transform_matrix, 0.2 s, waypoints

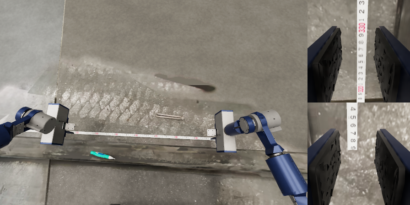R 492 -270 95, 8 -1 -100, 100 -2 8, 24. L 507 392 91, 7 0 -100, -100 2 -7, 23. Camera 343 -1 910, 35 1 -94, 2 -100 0
right matrix: 0.019 0.997 0.075 0.492 1.000 -0.019 -0.005 -0.270 -0.004 0.075 -0.997 0.095; gripper: 0.024
left matrix: -0.015 -0.997 0.069 0.507 -1.000 0.015 0.001 0.392 -0.002 -0.069 -0.998 0.091; gripper: 0.023

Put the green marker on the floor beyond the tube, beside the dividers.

right matrix: 0.029 0.997 0.074 0.488 1.000 -0.029 0.002 -0.262 0.004 0.074 -0.997 0.136; gripper: 0.021
left matrix: -0.026 -0.998 0.065 0.507 -1.000 0.026 0.005 0.397 -0.007 -0.065 -0.998 0.142; gripper: 0.022
